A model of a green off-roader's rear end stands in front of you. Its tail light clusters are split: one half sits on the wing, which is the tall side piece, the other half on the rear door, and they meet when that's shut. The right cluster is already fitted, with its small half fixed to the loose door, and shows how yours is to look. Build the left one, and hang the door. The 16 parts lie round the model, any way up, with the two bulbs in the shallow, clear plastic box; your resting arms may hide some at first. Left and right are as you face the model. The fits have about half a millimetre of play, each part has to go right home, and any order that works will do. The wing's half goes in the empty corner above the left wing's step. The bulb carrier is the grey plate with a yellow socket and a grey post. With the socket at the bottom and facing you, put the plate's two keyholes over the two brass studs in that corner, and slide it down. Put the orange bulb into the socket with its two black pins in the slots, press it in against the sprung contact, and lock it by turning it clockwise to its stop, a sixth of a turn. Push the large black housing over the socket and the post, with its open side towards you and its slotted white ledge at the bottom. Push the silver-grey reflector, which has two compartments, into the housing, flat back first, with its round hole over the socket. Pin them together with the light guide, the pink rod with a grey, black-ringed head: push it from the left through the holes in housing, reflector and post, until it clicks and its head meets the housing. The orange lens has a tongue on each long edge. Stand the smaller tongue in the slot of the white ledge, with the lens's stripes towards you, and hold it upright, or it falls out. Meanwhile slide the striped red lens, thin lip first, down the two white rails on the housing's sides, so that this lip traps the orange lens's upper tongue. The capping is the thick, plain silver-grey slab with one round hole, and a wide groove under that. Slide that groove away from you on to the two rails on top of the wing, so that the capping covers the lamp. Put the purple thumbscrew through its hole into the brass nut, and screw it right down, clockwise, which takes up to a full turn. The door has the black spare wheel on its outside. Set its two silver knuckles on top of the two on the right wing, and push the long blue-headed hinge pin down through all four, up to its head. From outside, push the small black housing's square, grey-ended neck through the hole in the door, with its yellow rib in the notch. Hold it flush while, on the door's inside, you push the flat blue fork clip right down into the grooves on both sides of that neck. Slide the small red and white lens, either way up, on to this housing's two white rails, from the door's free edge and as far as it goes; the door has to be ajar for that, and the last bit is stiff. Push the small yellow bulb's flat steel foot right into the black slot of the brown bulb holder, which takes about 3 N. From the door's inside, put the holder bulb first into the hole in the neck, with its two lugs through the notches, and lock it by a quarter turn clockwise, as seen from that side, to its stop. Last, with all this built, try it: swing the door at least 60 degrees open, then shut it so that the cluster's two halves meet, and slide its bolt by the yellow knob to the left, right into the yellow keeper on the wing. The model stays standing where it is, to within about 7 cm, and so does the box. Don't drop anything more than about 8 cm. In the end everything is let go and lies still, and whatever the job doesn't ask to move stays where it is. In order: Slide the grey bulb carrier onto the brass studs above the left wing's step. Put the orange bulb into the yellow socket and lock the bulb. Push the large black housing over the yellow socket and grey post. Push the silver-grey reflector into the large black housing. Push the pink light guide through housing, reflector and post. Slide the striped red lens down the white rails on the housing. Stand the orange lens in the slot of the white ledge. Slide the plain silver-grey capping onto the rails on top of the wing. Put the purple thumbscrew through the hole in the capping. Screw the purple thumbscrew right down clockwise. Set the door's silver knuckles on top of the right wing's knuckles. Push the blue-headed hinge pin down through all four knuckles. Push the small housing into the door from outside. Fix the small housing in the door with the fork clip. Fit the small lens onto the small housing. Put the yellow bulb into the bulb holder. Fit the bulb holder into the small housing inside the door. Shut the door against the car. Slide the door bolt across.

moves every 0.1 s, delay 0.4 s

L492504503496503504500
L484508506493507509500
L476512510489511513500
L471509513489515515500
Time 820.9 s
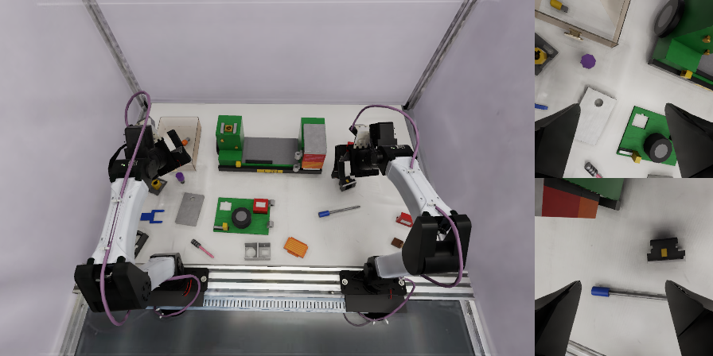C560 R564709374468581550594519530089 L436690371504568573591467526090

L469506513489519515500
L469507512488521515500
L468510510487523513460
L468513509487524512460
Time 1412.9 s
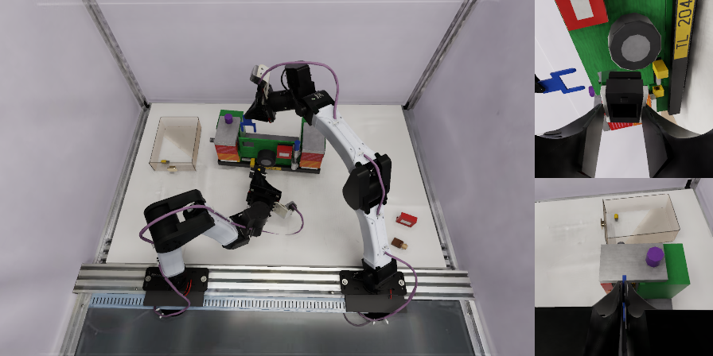C560 R483672403404525510509494599003 L489711373521516597483598487039

R498498499 L497484516506497492490
L497486513506498493490
L498486510505499493490
R500501498 L499486508505500494490
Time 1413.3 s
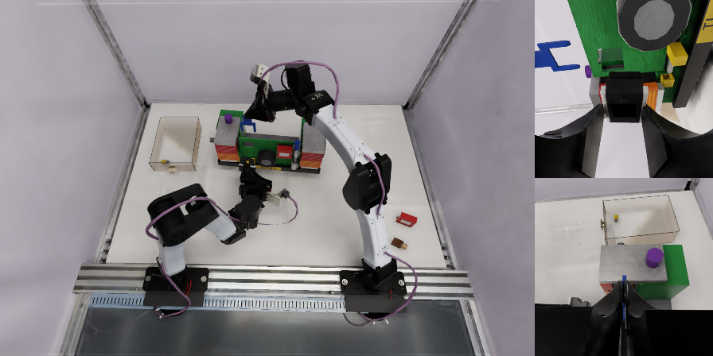C560 R483671403404524510509493599003 L483710378513511599491599490039

R500501498 L499486510505499494490
R500500498 L499486511505499494490
R500499497 L499488511504499494490
R500499498 L499488509504499495490
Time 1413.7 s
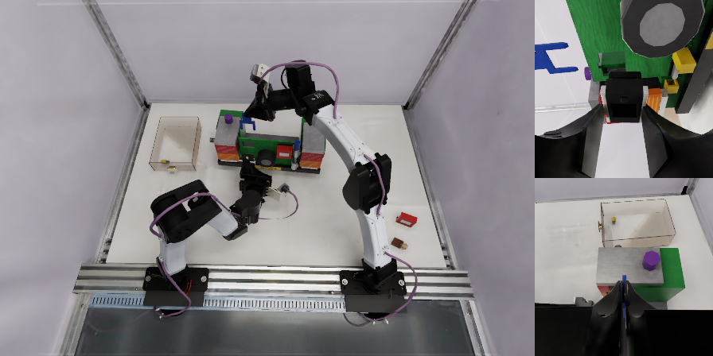C560 R482671403403523511509491599003 L482710382512510599492599491039

R500499498 L499488506504499495490
R501496499 L498490503504499496490
R501496499 L497491501503499496490
R501496499 L497491501503499496490
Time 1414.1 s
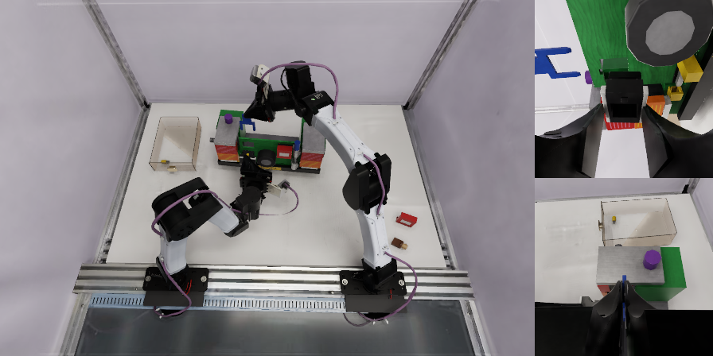C560 R482672403403524510509492599003 L483709385512509599494599492039

R501496499 L497490501503499496490
R501496499 L496490501504499496490
R501496499 L497490501504499496490
R501496499 L497490500503499496490
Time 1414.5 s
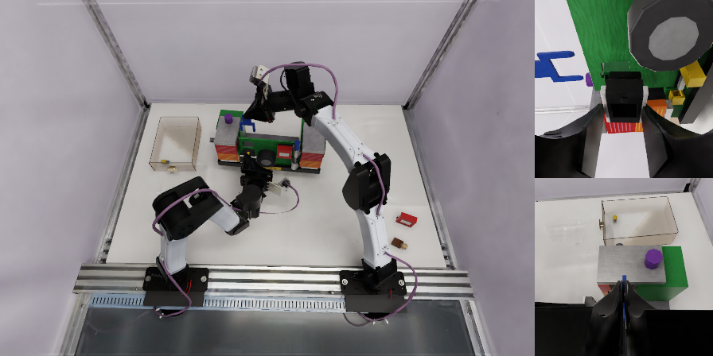C560 R482672403403524510509492599003 L483709386512509599494599492039

R501496499 L499492499503499497490
R501497499 L499495499
L499496499
L499498499
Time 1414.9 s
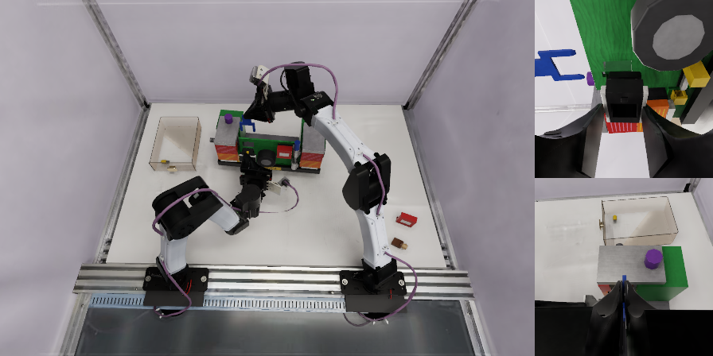C560 R482672403403524510509492599003 L483708387512507599496600494039

hold
hold
hold
L499501503
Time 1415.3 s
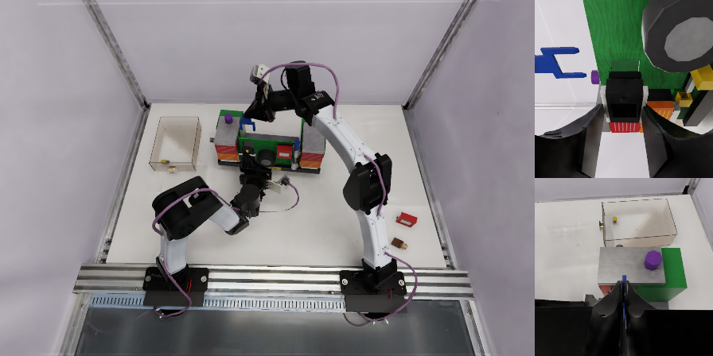C560 R482671403403523510509491599003 L483706387512505599498600496039

L499501506500499499490
L499500506
L500500508
L501501510501498499490
L501502509
L501504507
L500504503
